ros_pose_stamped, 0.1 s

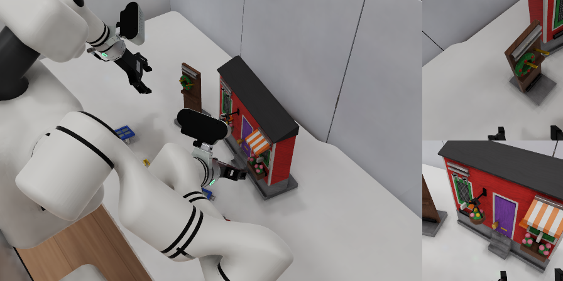R 337 -104 167, 65 29 -71, 43 -90 2, 62. L 363 268 151, 50 -1 -86, -55 -78 -31, 62. Camera -104 -627 989, 41 54 -73, 80 -60 0
right_pose: {position: {x: 0.3370, y: -0.1035, z: 0.1669}, orientation: {x: -0.901, y: -0.204, z: -0.376, w: 0.076}}
right_gripper: {position: 0.0620}
left_pose: {position: {x: 0.3631, y: 0.2682, z: 0.1513}, orientation: {x: -0.910, y: 0.322, z: -0.248, w: 0.081}}
left_gripper: {position: 0.0620}

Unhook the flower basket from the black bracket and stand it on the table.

right_pose: {position: {x: 0.3391, y: -0.0992, z: 0.1587}, orientation: {x: -0.880, y: -0.168, z: -0.436, w: 0.082}}
left_pose: {position: {x: 0.3505, y: 0.2571, z: 0.1524}, orientation: {x: -0.908, y: 0.280, z: -0.306, w: 0.055}}
